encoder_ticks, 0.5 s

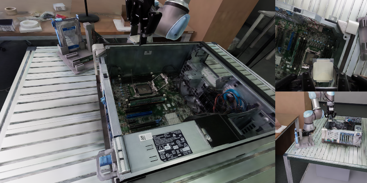R joints 42 -117 128 -101 -90 -154, 295 -125 225, 0 0 -100, -96 -29 0, 44. Camera 686 -271 417, -63 29 -72, 29 95 13
2527,718,3504,896,1027,294,44

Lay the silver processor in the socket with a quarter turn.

2648,842,3602,671,1026,612,4
